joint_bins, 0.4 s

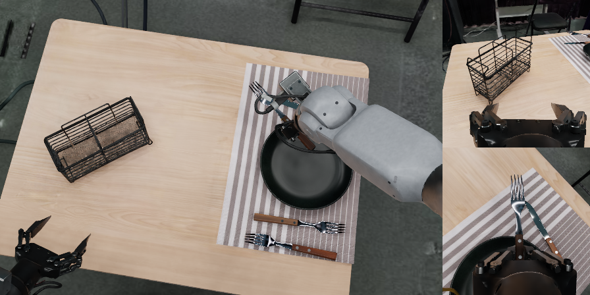R joints 39 67 -102 78 102 -38 1, 608 -81 84, 28 15 -95, 75 -65 12, 13. L joints 120 -71 -70 -136 -27 31 30, 293 327 154, 77 -22 -60, -25 -97 3, 88. Camera 119 -5 1285, 32 5 -95, 16 -99 0

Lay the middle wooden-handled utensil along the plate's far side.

135 138 98 101 74 166 61 0 128 128 128 128 128 128 128 255
